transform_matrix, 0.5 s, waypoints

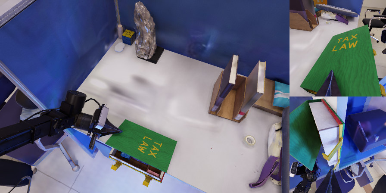R 192 -69 54, 88 32 -34, -38 6 -92, 0. L 372 73 113, 8 -95 -31, -100 -9 2, 0. Camera 166 -77 747, 50 13 -86, 24 -97 0
right matrix: 0.276 -0.375 0.885 0.192 -0.945 0.062 0.321 -0.069 -0.175 -0.925 -0.338 0.054; gripper: 0.000
left matrix: 0.051 -0.995 0.083 0.372 -0.303 -0.095 -0.948 0.073 0.952 0.023 -0.306 0.113; gripper: 0.000

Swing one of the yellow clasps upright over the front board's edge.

right matrix: 0.275 -0.375 0.886 0.192 -0.945 0.063 0.320 -0.069 -0.176 -0.925 -0.337 0.054
left matrix: 0.040 -0.995 0.093 0.356 -0.310 -0.101 -0.945 0.075 0.950 0.009 -0.313 0.082
